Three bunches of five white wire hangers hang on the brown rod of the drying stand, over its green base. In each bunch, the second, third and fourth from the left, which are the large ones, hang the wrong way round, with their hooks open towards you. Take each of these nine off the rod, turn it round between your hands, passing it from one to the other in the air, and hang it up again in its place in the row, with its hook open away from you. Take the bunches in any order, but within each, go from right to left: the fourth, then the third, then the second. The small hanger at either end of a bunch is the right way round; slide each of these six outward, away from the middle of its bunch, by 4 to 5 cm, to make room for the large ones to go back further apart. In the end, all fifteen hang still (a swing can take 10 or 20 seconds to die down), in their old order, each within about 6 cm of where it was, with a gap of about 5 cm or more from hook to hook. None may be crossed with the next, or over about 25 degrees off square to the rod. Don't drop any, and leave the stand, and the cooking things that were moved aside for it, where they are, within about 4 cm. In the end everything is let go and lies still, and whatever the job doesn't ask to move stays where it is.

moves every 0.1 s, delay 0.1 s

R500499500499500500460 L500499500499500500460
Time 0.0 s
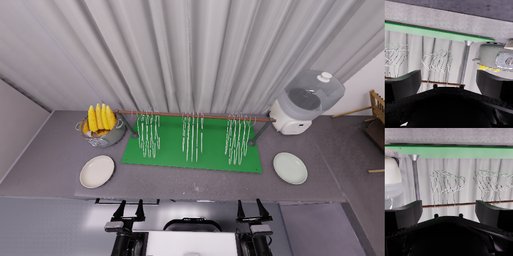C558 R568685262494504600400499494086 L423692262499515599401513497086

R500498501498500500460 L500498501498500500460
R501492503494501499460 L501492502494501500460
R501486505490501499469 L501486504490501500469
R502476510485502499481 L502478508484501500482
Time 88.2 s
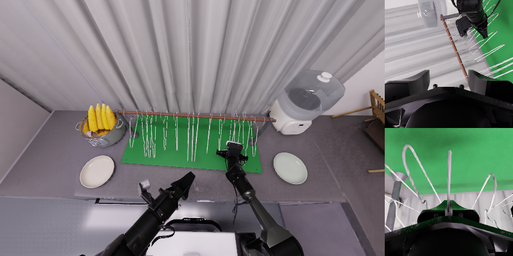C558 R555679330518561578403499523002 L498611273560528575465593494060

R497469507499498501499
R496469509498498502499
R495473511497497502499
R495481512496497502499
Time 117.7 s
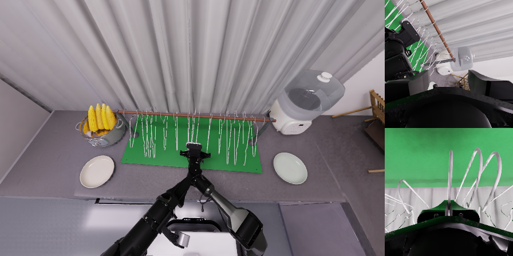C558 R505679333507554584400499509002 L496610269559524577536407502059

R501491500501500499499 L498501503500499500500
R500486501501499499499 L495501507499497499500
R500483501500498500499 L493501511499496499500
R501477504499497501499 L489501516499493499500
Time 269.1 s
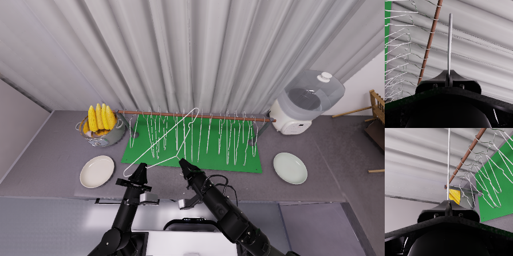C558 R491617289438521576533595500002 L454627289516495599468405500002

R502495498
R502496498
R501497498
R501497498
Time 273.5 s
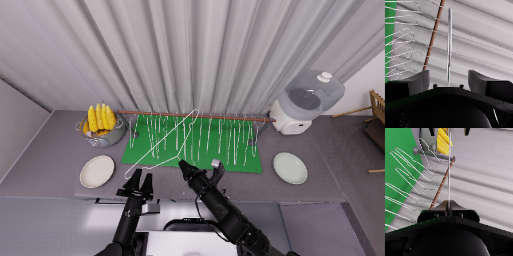C558 R491615288438525575468405504002 L456628283513497599469405502060

R503497500 L494498516
R502497500 L495497511
R502497500 L495496508
R502498500 L495496504500499497460
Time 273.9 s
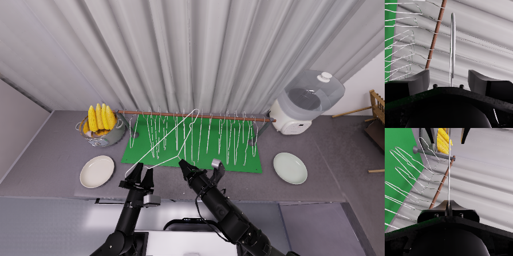C558 R491615289439524575467406504002 L456629288514498599470405503060

R501498500 L495495502500499496460
R501498499 L495495500500499496460
R501498499 L495495500500499497474
L495495500500499497488
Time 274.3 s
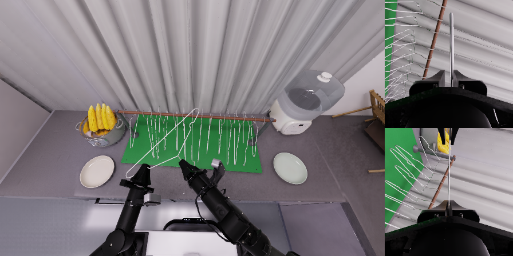C558 R491615289439525575465406503002 L456629289514498599469405503002

R500497499 L495496500499499497500
R500497499 L495496499500498497500
R500498499 L495497499
L496498500
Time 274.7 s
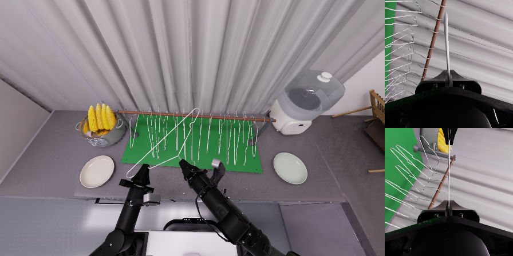C558 R491615289439524575466406503002 L456629289515498599469405503002

L496498500
L496498500
L497498499
L497499499
L497499500
L498499500
L498499500
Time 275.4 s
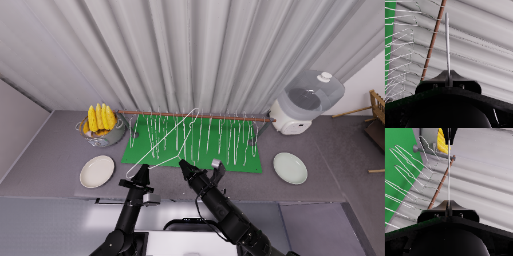C558 R491615289439524575466406503002 L456628288514498599468405503002

L498499500
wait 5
R501500500500500500540
R501501500499500500540
R502501499500500500540
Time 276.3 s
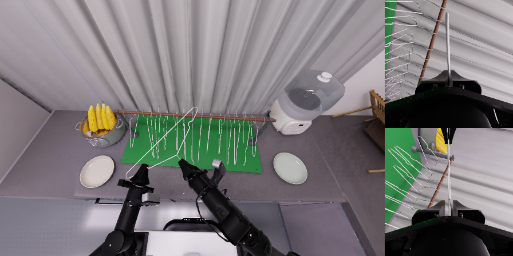C558 R492613288438523575468405502032 L453628289510498599463407502002

R501504499499500499528 L506501499500503505499
R506503493499500499514 L508501499500504505499
R510503487499500498505 L507501499500504504499
R515503480 L502502498500502502499
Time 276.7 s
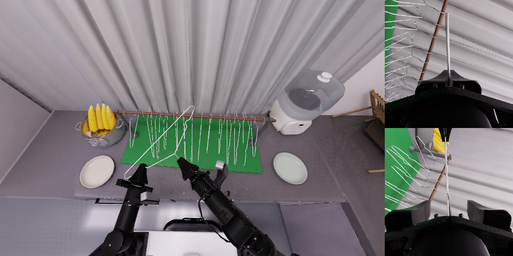C558 R494611286438521575470405502059 L454628289511499599466406503002

R519503477498501497500 L497505498498500501499
R518504479498501496500 L487511496496496498499
R516506482498501496500 L479516495494493497499
R509509489498501495500 L465522492491489494499
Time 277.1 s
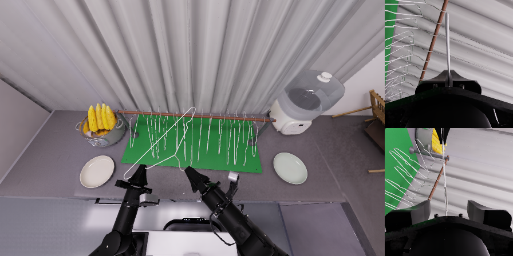C558 R500608278437520575471404501059 L452628288511499599465407503002

R504512495498501495500 L456526489490486491499
R499514501498501495500 L448529485488483488499
R496515504498501495500 L445530484487481486499
R495515505498501495500 L447531484487479485499
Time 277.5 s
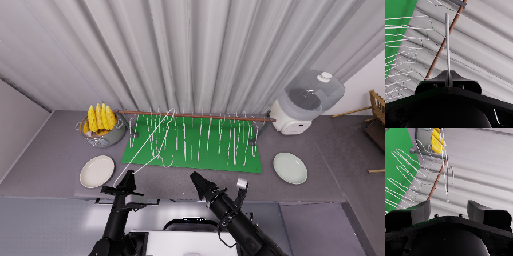C558 R503606274437520575471404501059 L437634283496509600453412506002

R494515505498501495500 L452531485487480485499
R494515505498501495500 L464531490487482484499
R494515505498501495500 L474531495486484483499
R495513505498500495500 L491532505486488480499
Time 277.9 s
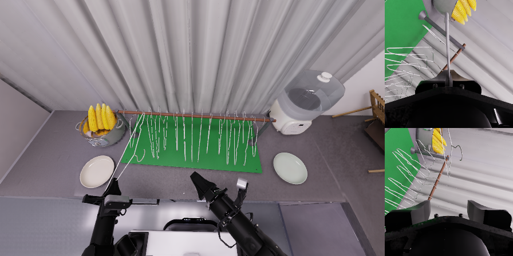C558 R504607274438521575471404502059 L420642277476525594435424503002

R495510505499500496500 L504532514486491477499
R496508504 L516532533489493473499
R498504502 L523530548492495470499
L527524565498496467499
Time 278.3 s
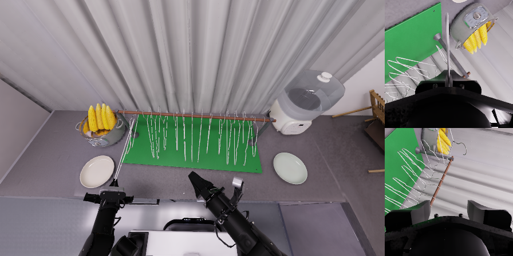C558 R502610275438524575467406503059 L417652280471545584416445501002

L527518574502497466499
L526512580506498466499
L523507582509498466499
L520501578511499470499
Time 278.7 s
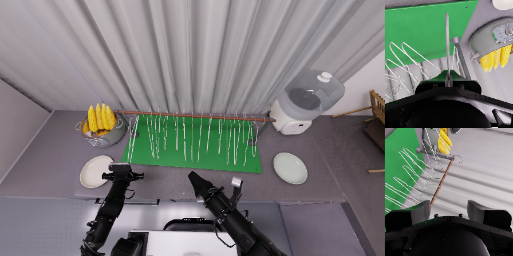C558 R502611275439524575466406503059 L422661302481557580403476494002

L517496573512499473499
L512492563511501483499
L507488555510502490499
L504488545510503495499
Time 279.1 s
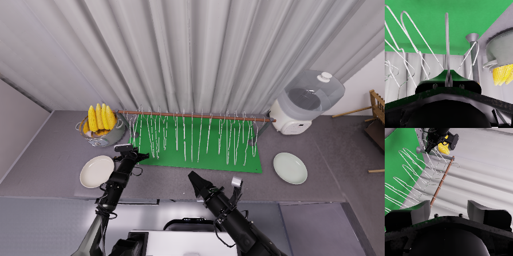C558 R502611275439524575466406503059 L424667324489558581401498488002

L504488538510503496499
L504495531509502497499
L503500526508501497499
L503507518505501497499
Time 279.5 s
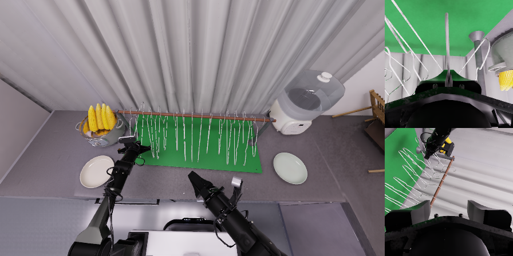C558 R502611275439524575466406503059 L423674336489560580401498488002

L503510512503501497499
L503508506502501497499
L503507503501501498499
L504497502504501498499
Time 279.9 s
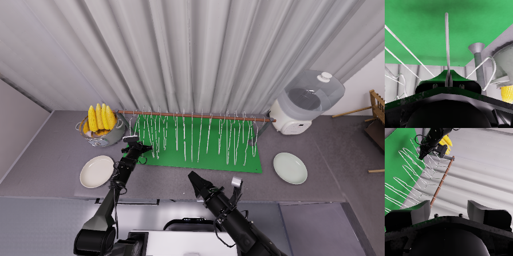C558 R502611275439524575466406503059 L422682339488563576401497487002

L504495500504501497499
L505495500504501497499
L505495499504501496499
L505495499503501496499
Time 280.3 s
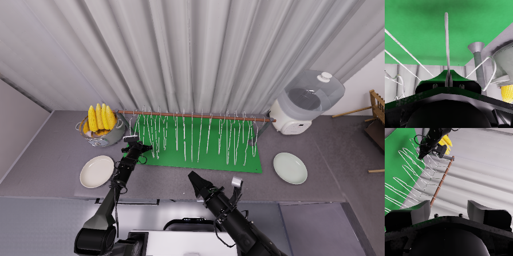C558 R502610275439524575466406503059 L421682339487563577401496487002

L505494499503501496499
L505494499503501497499
L503494498502500498499
L502494499
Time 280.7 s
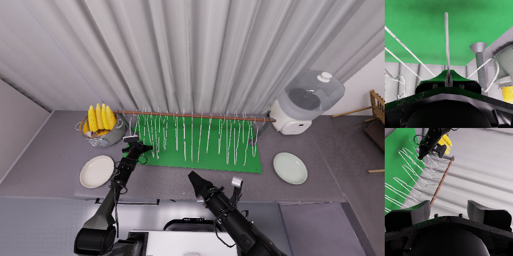C558 R502610275439524575467406503060 L422683339489562578401498488002

L501494499
L501495500
L500495500
L500495500
L500495500
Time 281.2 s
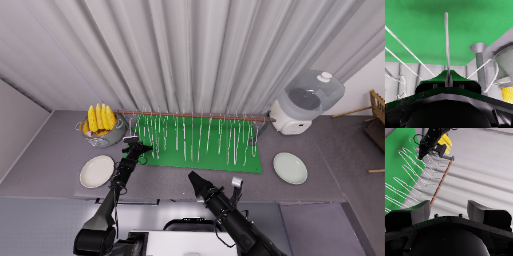C558 R502610275439524575467406503060 L422683339489562578401499487002

L500496501
L500497501
L500497502
L500497501
L500497501
L500497501
L500498501
L500498501
L501498501
L501498501
L501498501
L500498501
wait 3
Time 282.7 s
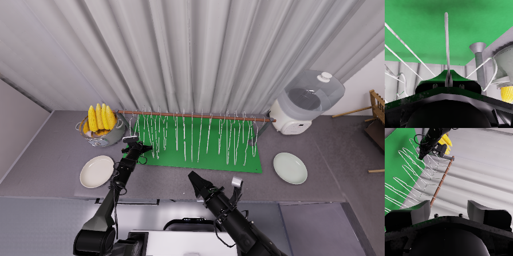C558 R502610275439524575467406503060 L422682339489562578401499487002

hold
L500500501
L500501501
L500502501
L500504501
L500506501
L500508500498500500499
L500508500
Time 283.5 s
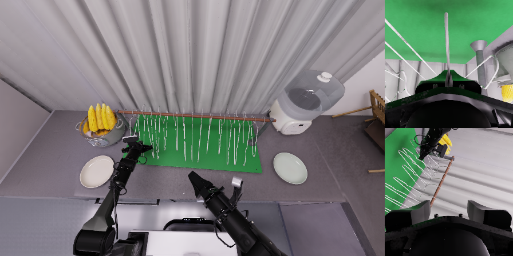C558 R502610275439524575467406503060 L422681339489561579401500487002

L500508500
L499508499498500500514
L499508499498500500512
L499509500498500500508
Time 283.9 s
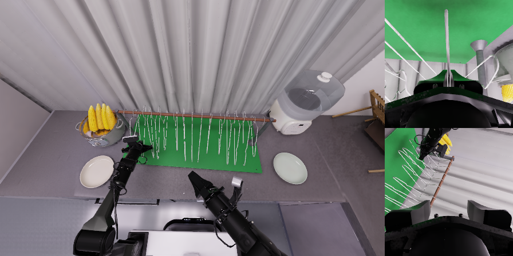C558 R502610275439524575467406503060 L422681339490561579401500487009

L500508499
L501508499
L500507499
L500504498
